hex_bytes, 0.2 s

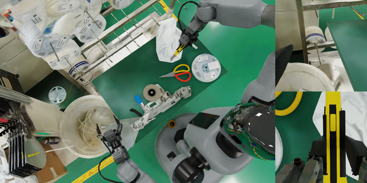R 257 1090 526, -19 97 -14, -73 -5 68, 26. L -176 1079 100, -43 28 86, 89 -4 46, 98. Camera 1176, 0 97 23, 100 0 0

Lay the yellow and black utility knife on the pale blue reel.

6634177E788E8716EDE14800800800800800800000
